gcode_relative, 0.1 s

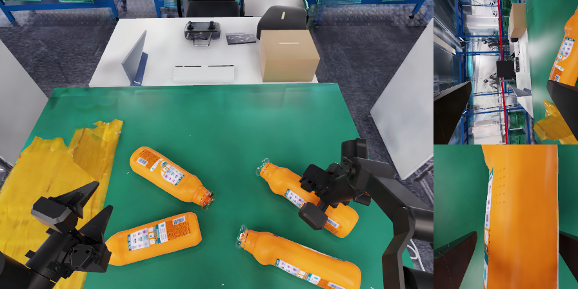R 443 -301 46, 20 24 -95, 79 -62 1, 86. L 341 183 267, 93 -36 -11, -11 4 -99, 86. Camera 143 -54 726, 58 3 -81, 2 -100 -2

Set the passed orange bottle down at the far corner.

T1 G91 G1 X-3.1 Y-3.5 Z12.2 A0.2 B-0.1 C-0.2 S86.0
T2 G91 G1 X0.0 Y0.0 Z0.0 A0.0 B0.0 C0.0 S86.0
